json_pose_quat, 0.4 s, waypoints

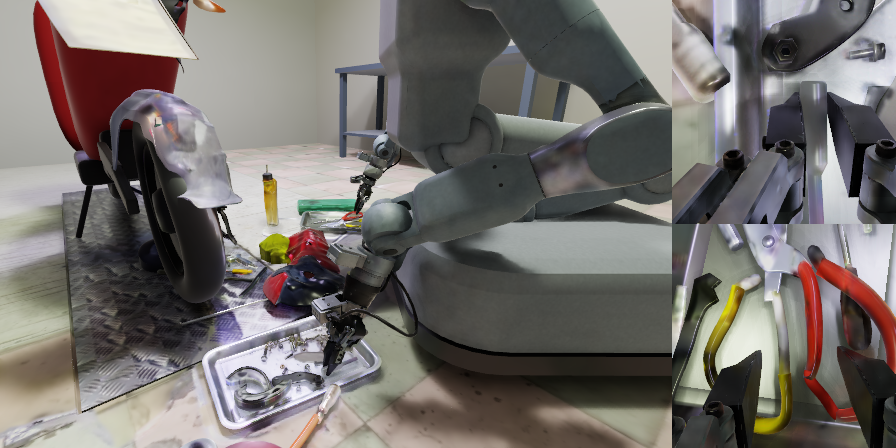R 94 -646 63, 38 6 -92, 15 -99 0, 41. L 208 240 20, 37 20 -91, 47 -88 0, 14. Camera 196 767 497, -1 -94 -33, -100 1 0
{"right": {"position": [0.094, -0.646, 0.063], "rotation": [0.014, -0.978, -0.072, -0.195], "gripper": 0.041}, "left": {"position": [0.208, 0.240, 0.020], "rotation": [0.050, -0.947, -0.239, -0.208], "gripper": 0.014}}

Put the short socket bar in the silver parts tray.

{"right": {"position": [0.095, -0.645, 0.057], "rotation": [0.013, -0.978, -0.071, -0.194], "gripper": 0.042}, "left": {"position": [0.208, 0.242, 0.020], "rotation": [0.052, -0.947, -0.239, -0.209], "gripper": 0.026}}
